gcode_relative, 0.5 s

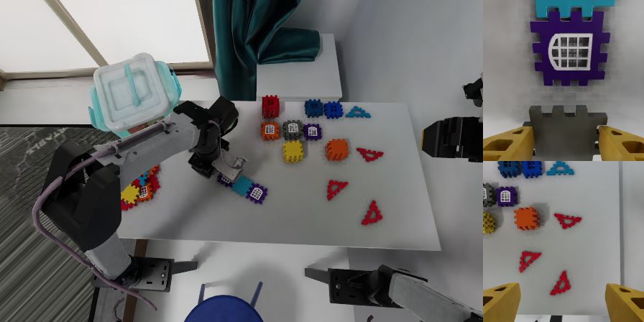R 272 -353 299, 43 2 -90, 0 -100 -2, 59. L 302 117 46, 0 1 -100, -88 47 1, 43. Camera 54 -5 719, 36 6 -93, 6 -100 -4

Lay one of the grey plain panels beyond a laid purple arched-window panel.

T1 G91 G1 X0.0 Y0.0 Z0.0 A0.0 B0.0 C0.0 S59.8
T2 G91 G1 X-4.5 Y2.6 Z-16.9 A0.1 B0.0 C-0.4 S28.3
